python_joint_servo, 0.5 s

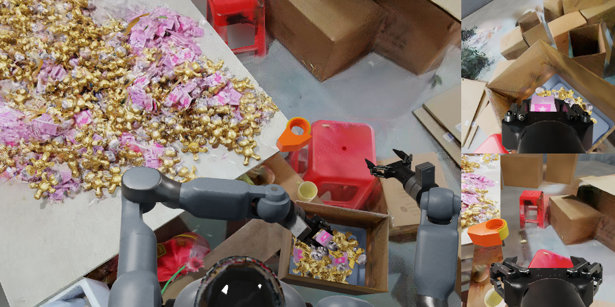R joints -67 40 49 90 26 -36 -41, 537 -468 395, 75 28 -60, 35 -94 0, 103. L joints -10 -79 64 -102 -16 25 40, 246 -276 381, -19 -64 -74, -65 65 -40, 47. Camera 35 4 1595, 38 2 -92, 3 -100 -2
right.servo_j([-1.165, 0.701, 0.847, 1.577, 0.462, -0.622, -0.713])
right.gripper.move(0.103)
left.servo_j([-0.169, -1.385, 1.122, -1.778, -0.279, 0.435, 0.704])
left.gripper.move(0.047)

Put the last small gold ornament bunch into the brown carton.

left.servo_j([-0.092, -1.454, 1.224, -1.642, -0.256, 0.423, 0.640])
left.gripper.move(0.002)
